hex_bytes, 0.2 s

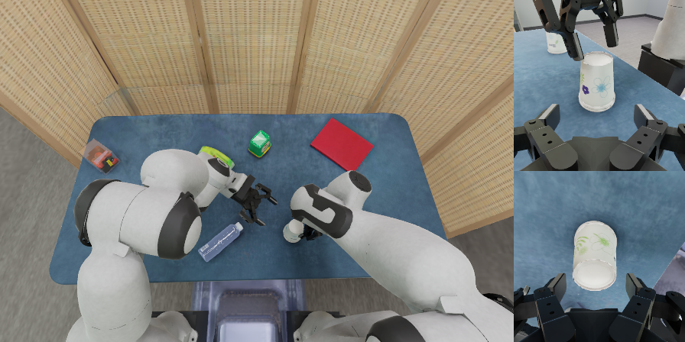R 161 927 259, -34 94 -9, 24 0 -97, 68. L 62 961 312, 79 42 -45, -50 -1 -87, 85. Camera 1041, 2 89 45, 100 -2 0

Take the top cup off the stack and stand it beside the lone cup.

8207FB83E800800800343800800800800800800000
